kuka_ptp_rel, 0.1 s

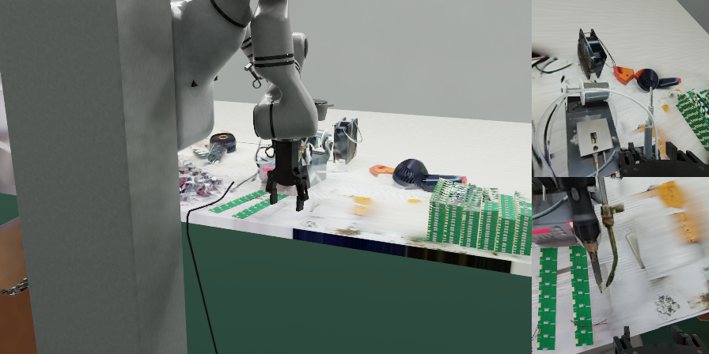R joints -1 129 -104 -123 -173 -121 211, 167 -207 54, 0 0 -100, -27 -96 0, 64. L joints -74 -127 100 79 149 84 -229, 360 -165 206, 32 -47 -82, -41 -85 33, 50. Camera -978 -641 487, 88 37 -30, 39 -92 0

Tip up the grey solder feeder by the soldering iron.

L: PTP_REL {A1 -0.79, A2 1.38, A3 3.67, A4 -2.58, A5 -1.96, A6 -3.90, A7 -2.46}
L: GRIP(39.7)
